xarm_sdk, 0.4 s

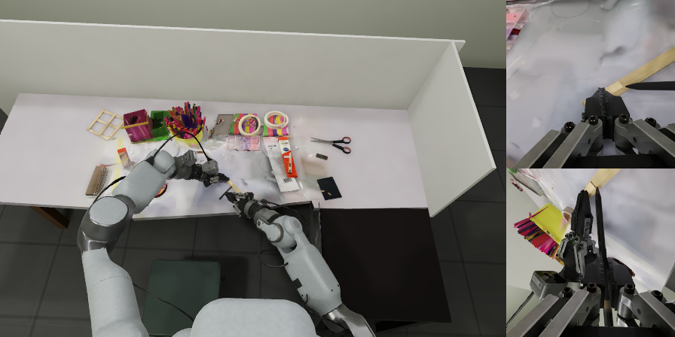R 567 95 73, 58 68 -45, -76 24 -61, 8. L 655 103 12, 20 -69 -70, -96 -27 -1, 0. Camera 37 10 1233, 48 0 -88, 4 -100 2
right.set_servo_cartesian([567.2, 95.0, 73.0, -126.4, 40.9, -66.1])
right.set_gripper_position(68)
left.set_servo_cartesian([655.0, 103.1, 12.2, -179.4, -45.5, -74.9])
left.set_gripper_position(0)

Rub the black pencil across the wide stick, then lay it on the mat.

right.set_servo_cartesian([568.8, 91.8, 73.1, -126.3, 40.8, -66.1])
right.set_gripper_position(0)
left.set_servo_cartesian([651.4, 104.8, 7.3, -180.0, -44.9, -74.5])
